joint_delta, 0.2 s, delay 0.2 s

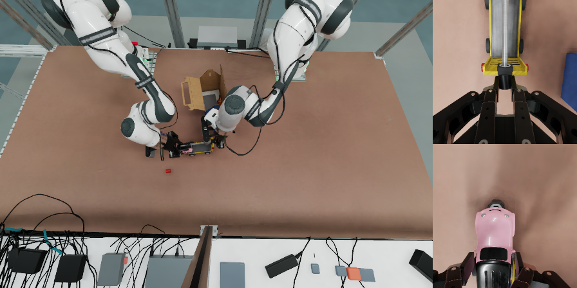R joints 25 37 2 -103 33 144 81, 572 -166 49, -5 35 -93, -99 -15 0, 58. L joints -36 40 -4 -89 -5 135 44, 544 29 105, 1 -17 -99, -99 -16 2, 20. Camera 839 28 932, -32 0 -95, -2 100 1

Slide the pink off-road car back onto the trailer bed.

R502498499498500500504496 L500500500500500500500480
